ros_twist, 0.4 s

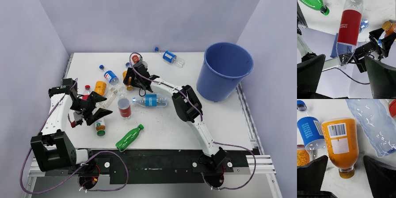R 489 123 39, 64 47 -61, 12 -84 -52, 79. L 242 213 180, 14 -62 -77, 90 41 -17, 85. Camera -174 15 951, 51 0 -86, -1 -100 0

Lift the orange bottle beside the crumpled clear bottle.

right_twist: {linear: {x: 0.006, y: 0.010, z: -0.012}, angular: {x: 0.01, y: 0.00, z: 0.00}}
right_gripper: {position: 0.079}
left_twist: {linear: {x: 0.000, y: 0.000, z: 0.000}, angular: {x: 0.00, y: 0.00, z: 0.00}}
left_gripper: {position: 0.086}
